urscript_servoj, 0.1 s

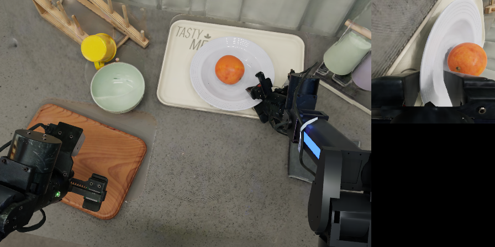R joints 0 158 106 2 -30 59, 600 -164 31, 54 50 -68, 50 46 74, 31. L joints -14 81 48 -33 -2 -2, 305 184 214, 38 -8 -92, 21 98 0, 86. Camera 182 -38 862, 36 4 -93, 11 -99 0
servoj([0.0020, 2.7576, 1.8551, 0.0312, -0.5164, 1.0258]) # right
rq_move(162) # right
servoj([-0.2516, 1.4215, 0.8345, -0.5689, -0.0278, -0.0380]) # left
rq_move(0) # left

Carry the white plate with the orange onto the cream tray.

servoj([0.0022, 2.7540, 1.8499, 0.0310, -0.5082, 1.0352]) # right
rq_move(160) # right
